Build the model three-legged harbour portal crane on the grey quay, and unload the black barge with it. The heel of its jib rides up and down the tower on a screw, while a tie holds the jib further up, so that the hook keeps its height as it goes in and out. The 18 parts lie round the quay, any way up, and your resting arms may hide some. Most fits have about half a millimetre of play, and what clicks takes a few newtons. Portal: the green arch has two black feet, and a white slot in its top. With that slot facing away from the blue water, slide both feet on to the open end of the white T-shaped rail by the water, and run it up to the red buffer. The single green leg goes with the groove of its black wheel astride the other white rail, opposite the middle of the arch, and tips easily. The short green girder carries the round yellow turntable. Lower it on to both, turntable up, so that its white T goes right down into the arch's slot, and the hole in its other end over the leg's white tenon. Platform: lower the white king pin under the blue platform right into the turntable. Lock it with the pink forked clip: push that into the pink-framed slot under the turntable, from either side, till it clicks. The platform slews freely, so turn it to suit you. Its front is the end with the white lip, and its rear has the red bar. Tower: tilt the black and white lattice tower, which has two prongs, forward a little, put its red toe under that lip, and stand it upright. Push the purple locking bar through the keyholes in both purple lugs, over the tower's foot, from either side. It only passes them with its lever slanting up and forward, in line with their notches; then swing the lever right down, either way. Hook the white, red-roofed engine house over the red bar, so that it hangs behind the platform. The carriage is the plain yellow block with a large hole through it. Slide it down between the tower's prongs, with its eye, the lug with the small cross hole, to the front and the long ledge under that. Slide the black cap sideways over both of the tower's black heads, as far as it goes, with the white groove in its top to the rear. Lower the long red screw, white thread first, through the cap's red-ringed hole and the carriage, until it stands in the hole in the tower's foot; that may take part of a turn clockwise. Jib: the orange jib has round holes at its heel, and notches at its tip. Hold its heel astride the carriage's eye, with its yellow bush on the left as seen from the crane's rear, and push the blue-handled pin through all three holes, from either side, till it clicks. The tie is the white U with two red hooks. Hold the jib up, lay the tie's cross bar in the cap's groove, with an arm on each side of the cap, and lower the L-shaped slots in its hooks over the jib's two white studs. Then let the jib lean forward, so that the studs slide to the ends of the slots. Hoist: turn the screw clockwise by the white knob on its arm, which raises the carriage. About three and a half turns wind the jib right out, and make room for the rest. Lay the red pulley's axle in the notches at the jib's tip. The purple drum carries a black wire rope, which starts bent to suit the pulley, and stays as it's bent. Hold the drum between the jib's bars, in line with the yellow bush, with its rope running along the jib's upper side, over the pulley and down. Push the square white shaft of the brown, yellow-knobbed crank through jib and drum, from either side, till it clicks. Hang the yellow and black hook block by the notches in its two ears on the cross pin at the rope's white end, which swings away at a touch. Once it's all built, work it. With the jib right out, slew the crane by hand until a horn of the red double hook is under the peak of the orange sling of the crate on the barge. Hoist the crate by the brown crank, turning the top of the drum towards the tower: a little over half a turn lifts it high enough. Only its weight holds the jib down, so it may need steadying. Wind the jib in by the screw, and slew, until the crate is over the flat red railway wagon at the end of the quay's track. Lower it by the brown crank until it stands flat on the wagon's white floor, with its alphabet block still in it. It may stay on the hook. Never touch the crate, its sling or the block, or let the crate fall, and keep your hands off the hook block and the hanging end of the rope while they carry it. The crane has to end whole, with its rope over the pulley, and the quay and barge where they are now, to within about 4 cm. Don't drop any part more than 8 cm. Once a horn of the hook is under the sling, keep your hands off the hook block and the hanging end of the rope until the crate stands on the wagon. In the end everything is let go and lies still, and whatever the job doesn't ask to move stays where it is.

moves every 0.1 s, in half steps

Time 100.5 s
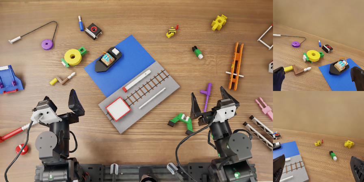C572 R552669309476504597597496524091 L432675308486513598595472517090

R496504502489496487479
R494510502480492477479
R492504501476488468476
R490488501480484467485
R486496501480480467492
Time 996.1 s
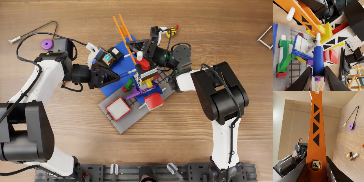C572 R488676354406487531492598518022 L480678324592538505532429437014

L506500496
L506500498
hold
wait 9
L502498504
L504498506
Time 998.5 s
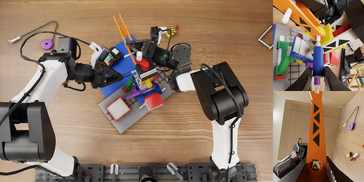C572 R487676354406487531492598518022 L482679324592539504532429437014

hold
hold
hold
hold
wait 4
L504498504
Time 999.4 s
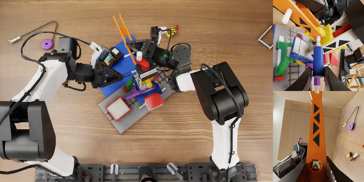C572 R487676354406487531492598518022 L483679325593538504532429437014

L510498507
L513498509
L511498509
L512498507
L510498507
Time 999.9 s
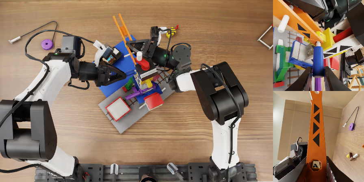C572 R487676354406487531492598518022 L485679326593538504531430436014

L506498504
hold
hold
hold
hold
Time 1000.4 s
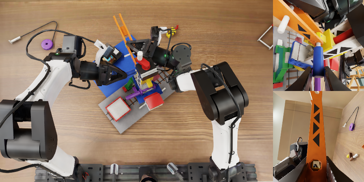C572 R488676354406487531492598518022 L486679326593538504531429438014

hold
hold
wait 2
R492502493 L502498502502500500490
R487500487500496500490 L504498502
R485502485500494500490 L506496502502502498490
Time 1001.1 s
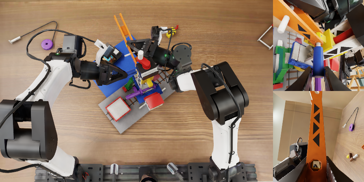C572 R488676354406487532492598518022 L486679327593538504531429437014

R481502481502492498490 L508496503
R481502481502492498490 L508496503516502503490
R481500483502494498490 L508496501527502510490
R481502483500494498490 L504496498535502515490
R479500480500494500490 L500494494539500521490
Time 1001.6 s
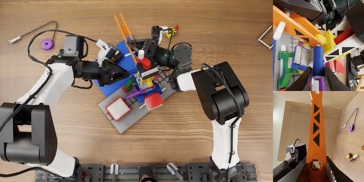C572 R488676355406487532492598518022 L488679328592540508533438428014

R479500482500494500490 L496496496515500511490
R481502483500494498490 L494496498492498499490
R481500483502494498490 L494496500475498490490
R485500485502494500490 L498494502467500486490
R491498487 L502494504461500481490
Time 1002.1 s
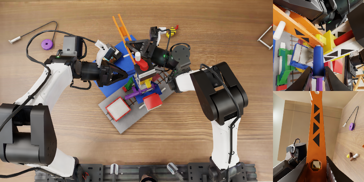C572 R487676354406487531492598517022 L487679327592538505532432434014

R493500489 L502494506461500481490
R493500489 L502494506459500479490
R493500489 L502494506459498479490
R493500489 L504492504487500491490
R493500489 L506492504512502503490
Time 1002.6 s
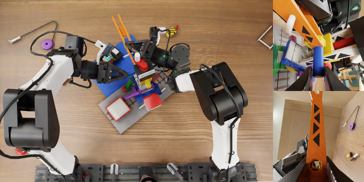C572 R487676354406487531492598518022 L487679327596529499524417449014

R495500492 L504492502527502512490
R497502492 L502492500537500519490
R495502490 L500492498529500516490
R493502489 L500492498517500511490
R493502489498494498490 L500494498510500507490
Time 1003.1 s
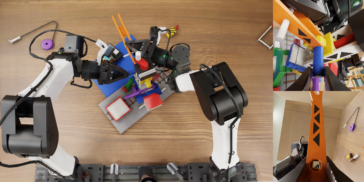C572 R487675354406486532492598519022 L487679327594534502528426439014

R495502490 L500494498508500507490
R495502490 L500494498508500507490
R495502490 L500492498508500507490
R495502490 L500494498508500507490
R495502490 L500492498508500507490
R495502490 L500492498508500507490
R495502490 L500492498508500507490
R495502490 L500492498508500507490
R495502490 L500492498508500507490
R495502490 L500492498508500505490
R497502492 L500494498506500504490
R496502494500498500490 L500496498504500502490
R500500498 L498498502502500502490
R506500504500502500490 L496500504500498500490
R506500504 L496500504
R506500504 L496500504
R506500504 L496500504
R506500504 L496500504
R506500504 L496500504
R506500504 L496500504
R504500504 L496500504
R504500504 L496500504
R504500504 L496500504
R504500502 L496500504
R504500502 L496500504
R504500502 L496500504
R504500502 L496500504
R504500502 L496500504
R504500502 L498500502
R504500502 L500500502
R504500502 L500500502500500500514
L498500500498500500510
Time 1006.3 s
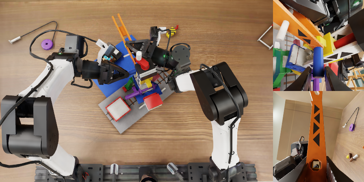C572 R486675353406487531493598520022 L488679327595533502527426439020

L498500500500500500507
R507500509 L494510502498498506500
R509500511 L494514502497498508500
R509500511 L494514502497498508500
R507500509 L494514502497498508500
R507500509 L494514502497498508500
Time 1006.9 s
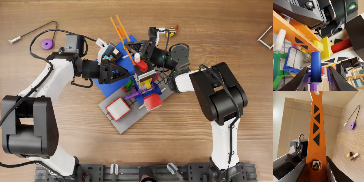C572 R486675353405487530492598520022 L488678327595532502526426438024

R506500506 L494512502498498506500
R504500506 L496508502
R504500506 L498506502
R504500504 L498504500
R504500504
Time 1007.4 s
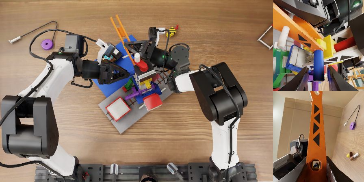C572 R486676353406487530492598520022 L488679328594534502528426439024

R504500504
R504500504
R504500504
hold
L488498497
L476494496
L468488504
L467484510510500499500
L473484508512500499500
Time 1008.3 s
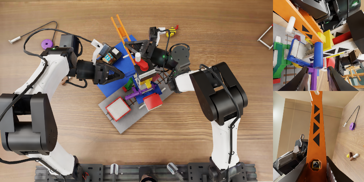C572 R486676353406487530492598519022 L483678326594535501529423442024

L479488507512500499500
L482490505510500499500
L482490505506500498500
L480490505506500498500
L482492505506500498500
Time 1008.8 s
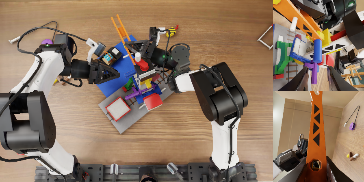C572 R486676353406487530492598519022 L480676326594535501529424441024

L488494505508500499500
L494496506506500498500
L496496506
L496496504
L496496504
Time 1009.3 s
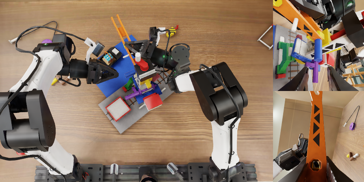C572 R486676353406487530492598519022 L479676327594535502528426440024

L496496504
L498496504
L500496502
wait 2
R496504500496500498490
R494508498492500495490
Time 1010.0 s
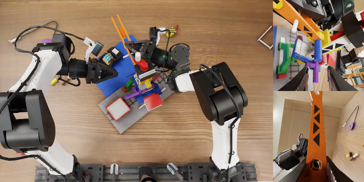C572 R486676353406488531493598517022 L478676327594534502528426439024

R494508498490498495490
R494506496492498493490
R494504496496498496490
R494500494
R494500494
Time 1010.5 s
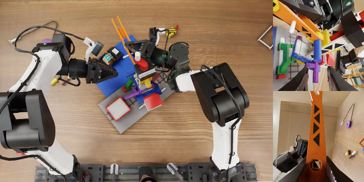C572 R486677354405491531495599512022 L478676327594534502528426439024

R494500494
R494500494
R494500494
R494500494
R496500494
R496500496
R496500496
R498500496
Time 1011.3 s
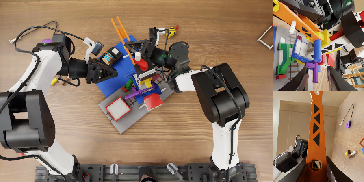C572 R486677354405491531495599513022 L478676327594534502528426439024

hold
R500500500500500500514
R500500500500500500511
R500500500500500500508
hold
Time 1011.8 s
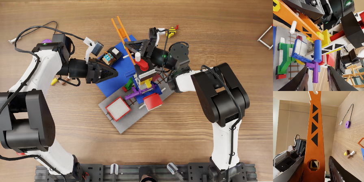C572 R486678353405492531496599513032 L478676327594534502528426439024

hold
hold
R514498497
R528500494
R553502482
R576500479
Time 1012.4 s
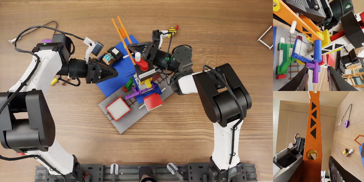C572 R491679352406492532496599514032 L478676327594534502528426439024

R559498484
R558498480
R564500472
R554498478
R549496511502508496504
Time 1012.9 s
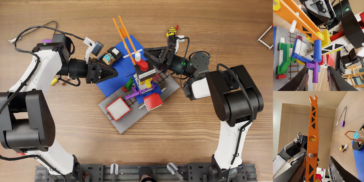C572 R504681349406492534496599512033 L478676327594534502528426439024

R548496535508518495500
R543494539510520495500
R548498554515528493505
R552502566515534491505
R550500566515532491500
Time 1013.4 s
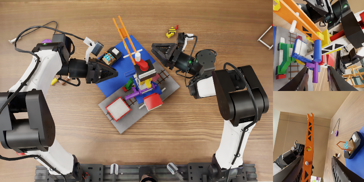C572 R511682355411495546503599515039 L478676327594534502528426439024

R557500572517536489506
R563504579517538487506
R557506570513534489500
R563510571513536485505
R569520571511538483505
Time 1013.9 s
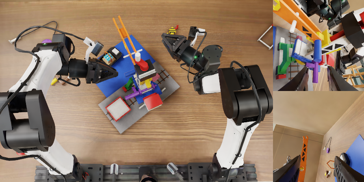C572 R521683366422498562514597521048 L478676327594534502528426439024

R564518565511534485500
R570520565509534483505
R574530565505536480505
R568528559505532482500
R574530559507534480506
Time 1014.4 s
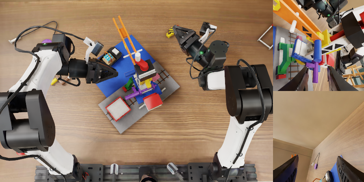C572 R533685375435503576529593521055 L478676327594534502528426439024

R580532558506536478506
R575532551503532480500
R581530550504534478505
R585532550502536476505
R577530546502532478500
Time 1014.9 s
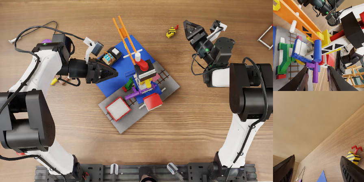C572 R546689382452509587544588515063 L478676327594534502528426439024

R583532544502532478505
R589534542500534476505
R582534536498530478500
R586532534498532476505
R590532532498532474505
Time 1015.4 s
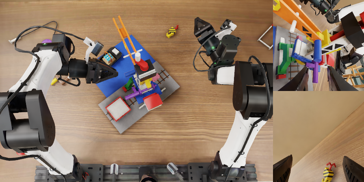C572 R560693387470515594558581506071 L478676327594534502528426439024

R582532530498528476500
R588536526494530474505
R594538525492532471505
R585530522494528475500
R591530518494528474505
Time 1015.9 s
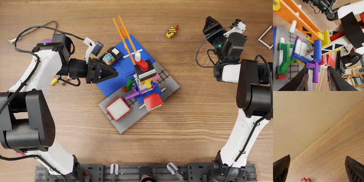C572 R574696390488522597570571492078 L478676327594534502528426439024

R595534515492530473505
R585534512492526475500
R590536508490528475505
R594536507486530473505
R584532506488526475500
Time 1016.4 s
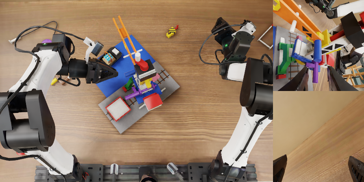C572 R589700390507529596578559477085 L478676327594534502528426439024

R590530502488528473500
R594532497486528471500
R584532496486524475500
R589534492484526475500
R593534491482528473500
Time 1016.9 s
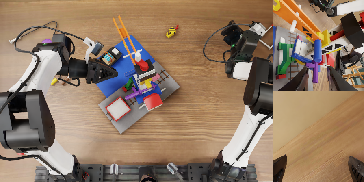C572 R603703388525534591581543461085 L478676327594534502528426439024

R581530492484524477500
R587532484482524477500
R592532480478526474500
R579528484481522479500
R579528482482524477500
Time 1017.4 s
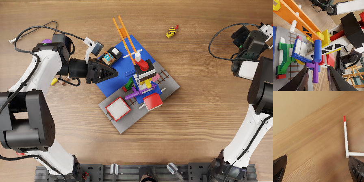C572 R616706385542539582580526446085 L478676327594534502528426439024

R576528479479522479500
R576528477479522479500
R561522484485518485500
R553520486487516487500
R545522487487514489500
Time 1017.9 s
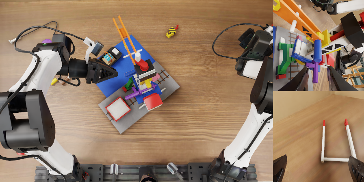C572 R625708381553542573577511437085 L478676327594534502528426439024

R543522487489512489500
R543522487489512491500
R539522489490512493500
R537520491490510493500
R535520492492510493500
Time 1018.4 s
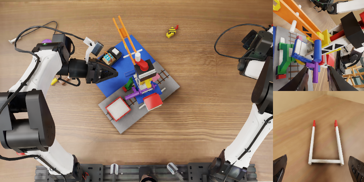C572 R629709379559543569575504434085 L478676327594534502528426439024

R535522492492510493500
R533522492492510495500
R526520496494508498500
R522518498496506498500
R520516499498506500500
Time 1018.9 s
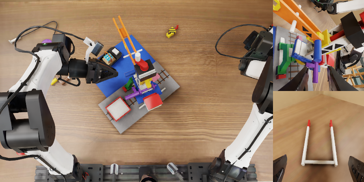C572 R631709378561543566574500432085 L478676327594534502528426439024

R518518499498506500500
R518518499498506500500
R518518501
R516516499
R508508499
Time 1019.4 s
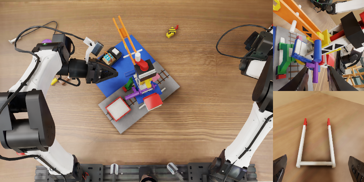C572 R633711377562544565572499431085 L478676327594534502528426439024

R504502500
hold
hold
hold
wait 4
R509504515
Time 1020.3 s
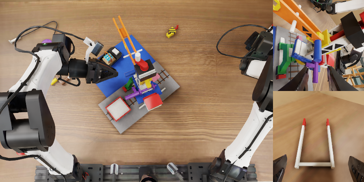C572 R634711378563544564572499430085 L478676327594534502528426439024

R516510527500498500500
R518510531
R516512525
R513508521502496502500
R511508519
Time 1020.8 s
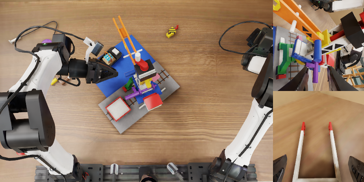C572 R638714383563544564571499430085 L478676327594534502528426439024

R507506515
R505506514
R503508514
R505508516
R505508514
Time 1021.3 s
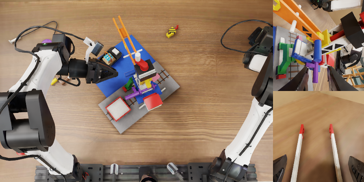C572 R640715385563544564571500430085 L478676327594534502528426439024

R503506510
R499504508
R496502506
R496502506
R494502506
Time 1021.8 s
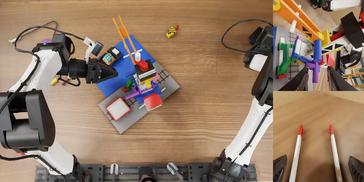C572 R641715386563544564571500430085 L478676327594534502528426439024

R494502506
R496502504
hold
hold
hold
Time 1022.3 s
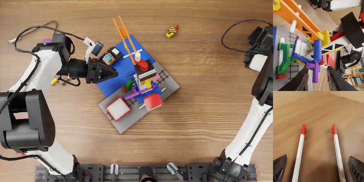C572 R640716386561544565573501431085 L478676327594534502528426439024

hold
R500500500500500500460
R500500500500500500460
R500500500500500500460
R500498500500500498460
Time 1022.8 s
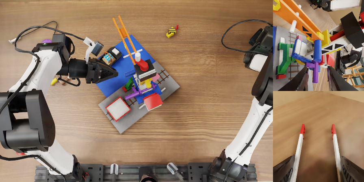C572 R640716386561544566573500431063 L478676327594534502528426439024

R500500500500500500460
R500500500500500500460
R500482500
R500464500
R500448498
R500432498
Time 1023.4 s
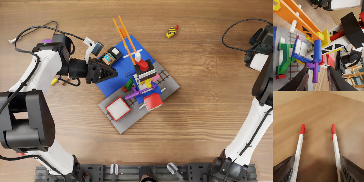C572 R640715386561546564573499432063 L478676327594534502528426439024

R500434500
R502436502508500497490
R502440504508500497490
R502442504508500497490
R504442504508500497490
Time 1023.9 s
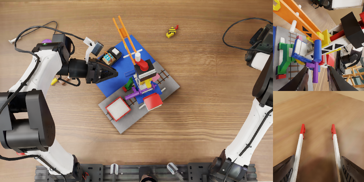C572 R640714385561548564573499432063 L478676327594534502528426439024

R504440504510500495490
R502448504508500497490
R500470500
R498494498
R498512496
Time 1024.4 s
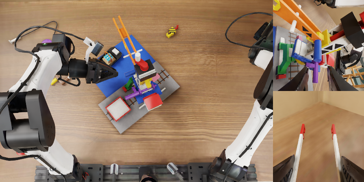C572 R640706387562543566573501432063 L478676327594534502528426439024

R498514496
R498512496
R498510496
R498510498
R500506500
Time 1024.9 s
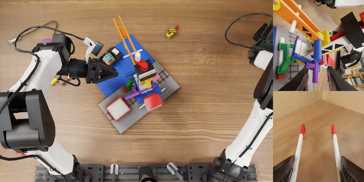C572 R640707386561544566573500432063 L478676327594534502528426439024

R500504500
R500504500
R500504500
R500504500 L492510528494490500500
R500504500 L484520557488478501500
R500504500 L482524559482476501500
L480528559466470496500
L479534567460466493500
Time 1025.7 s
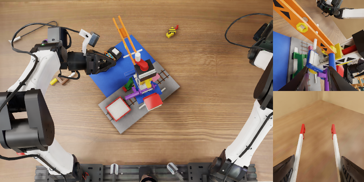C572 R640707386561544566573500432063 L476676339593533515535428441024

L482532551460470493500
L478528553455468491500
L475524564457464487500
L478524551463470489500
L477522546457468483505
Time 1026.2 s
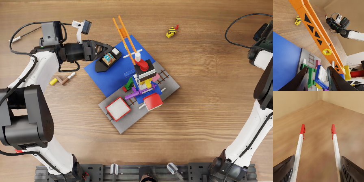C572 R640707386561544566573500432063 L471676351591530529540419457025

L474516558459464479505
L473508566456464471500
L478510557452468465500
L487520537454476469500
L502526526456484467500
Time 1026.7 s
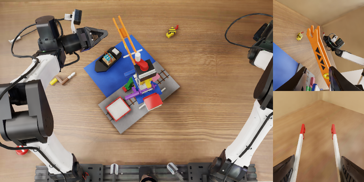C572 R640707386561544566573500432063 L468672363589519542533410471028

L512526525464490467500
L518528523464494467500
L517532513464496471500
L524530502468502474500
L528526496474504476500
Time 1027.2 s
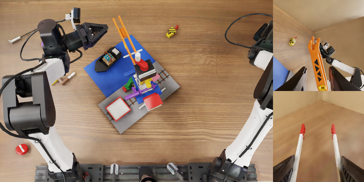C572 R640707386561544566573500432063 L469672367589507545519404478028

L529526492475506478500
L529528490473508478500
L527526492475508480500
L525528494477506482500
L518528495479504488500
